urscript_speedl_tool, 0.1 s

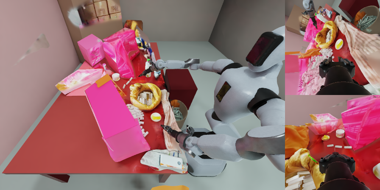R -40 786 1117, -76 63 16, 26 6 96, 1. L 160 808 471, -46 53 71, 59 78 -20, 29. Camera 948, 0 70 72, 100 0 0

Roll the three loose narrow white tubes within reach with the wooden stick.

speedl(in_tool([0.011, 0.104, 0.102, -0.32, -0.09, 0.13]), a=5) # right
rq_move(255) # right
speedl(in_tool([0.000, 0.000, 0.000, 0.00, 0.00, 0.00]), a=5) # left
rq_move(169) # left
